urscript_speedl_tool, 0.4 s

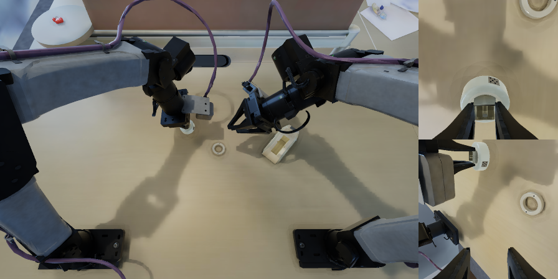R 69 421 212, -72 68 -11, 68 73 8, 30. L -70 495 264, 21 98 -3, 0 -3 -100, 17. Camera 559, 0 92 39, 100 0 0

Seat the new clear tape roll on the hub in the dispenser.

speedl(in_tool([-0.003, -0.029, 0.003, -0.07, 0.14, 0.11]), a=5) # right
rq_move(168) # right
speedl(in_tool([0.066, 0.075, -0.029, -0.02, 0.59, -0.02]), a=5) # left
rq_move(225) # left
